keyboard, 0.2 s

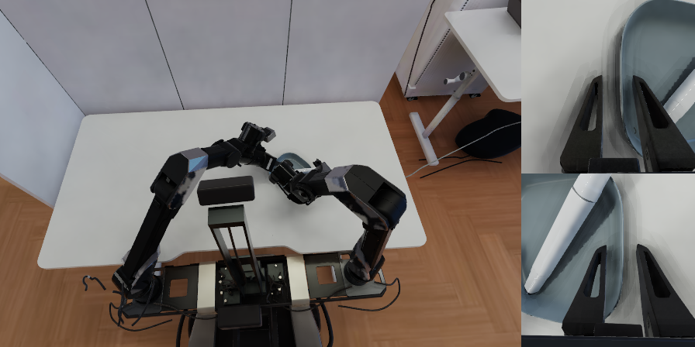R 135 868 443, 16 81 56, 65 33 -68, 25. L 45 868 535, 65 70 28, 66 -34 -67, 25. Camera 886, -1 87 49, 100 1 0

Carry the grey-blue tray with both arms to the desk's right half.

R> r2 L> a1 r1
